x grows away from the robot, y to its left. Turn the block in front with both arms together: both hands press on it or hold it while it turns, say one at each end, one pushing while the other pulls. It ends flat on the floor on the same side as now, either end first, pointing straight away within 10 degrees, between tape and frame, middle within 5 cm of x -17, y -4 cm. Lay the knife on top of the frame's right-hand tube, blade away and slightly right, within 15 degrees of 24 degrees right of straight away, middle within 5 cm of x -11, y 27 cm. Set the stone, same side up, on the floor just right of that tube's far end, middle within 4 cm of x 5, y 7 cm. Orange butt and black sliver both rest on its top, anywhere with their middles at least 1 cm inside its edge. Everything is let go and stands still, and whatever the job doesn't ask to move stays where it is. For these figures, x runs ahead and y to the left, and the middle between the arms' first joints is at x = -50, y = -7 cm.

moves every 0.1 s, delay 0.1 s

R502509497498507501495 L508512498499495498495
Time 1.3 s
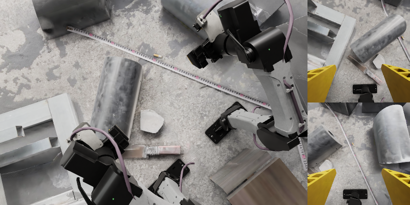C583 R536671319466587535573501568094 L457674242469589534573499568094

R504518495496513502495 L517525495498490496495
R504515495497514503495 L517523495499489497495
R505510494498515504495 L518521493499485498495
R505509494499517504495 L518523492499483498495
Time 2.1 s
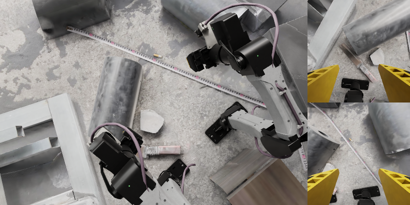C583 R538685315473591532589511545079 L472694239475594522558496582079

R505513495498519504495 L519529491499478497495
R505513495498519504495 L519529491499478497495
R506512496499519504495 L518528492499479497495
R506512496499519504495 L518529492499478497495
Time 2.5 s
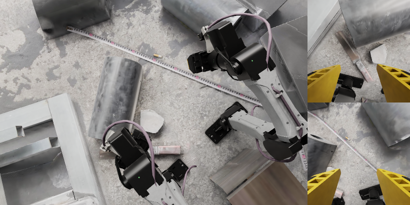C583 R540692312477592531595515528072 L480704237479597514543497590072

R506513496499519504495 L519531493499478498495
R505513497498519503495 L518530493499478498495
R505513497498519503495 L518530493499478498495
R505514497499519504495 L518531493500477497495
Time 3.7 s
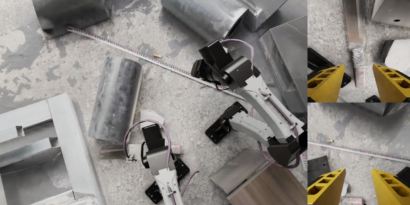C583 R545713306488596524594519471050 L497729231487599498500502600058

R508523495497527504495 L501502501
R507523495497527505495 L501502501
R507524495496528505495 L501502501
R507524495496528505495 L501502501
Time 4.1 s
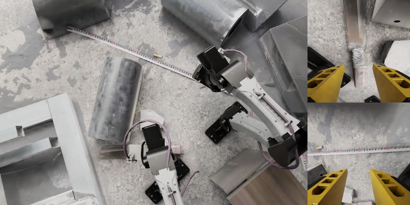C583 R547723302491598520583518448043 L497729231487599498499502600058

R506522495496526504495 L501502501
R505519496496524504495
R504515497497521504495
R503509499498515504495
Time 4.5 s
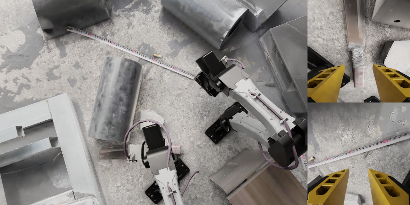C583 R549730300493598516569516430036 L497730231487599498499501600058

R502508500499513503495
R501507501499511503495
R502508500499510503495
R502508500499510502495
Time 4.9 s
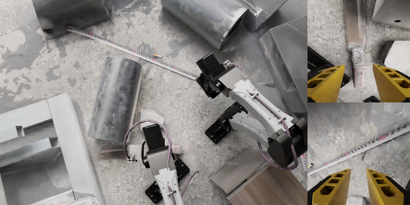C583 R550733299493599514561516422029 L497730231487599499498501600058

R501508500499509502495
R501508501499509502495
R501507501499508502500
R501504501499507502500
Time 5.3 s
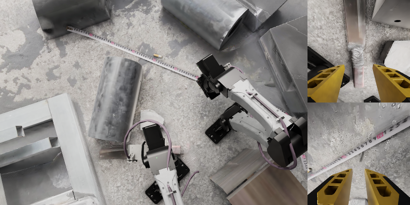C583 R550736298493599513555515418023 L497730231487599499498501600058

R500501502500505502500
R500500503501503501500
R500500503
R500500503
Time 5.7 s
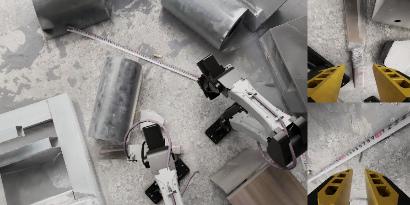C583 R550736298493599512553514417023 L497730231487599499498501600058

R500500503
R500500503
R500500503
R501500502
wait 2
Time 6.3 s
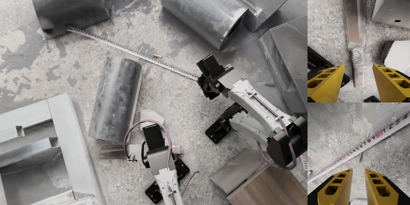C583 R550736298492599513552515416023 L497730231487599499498501600057

hold
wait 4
L500510500
L499520500
L500518497
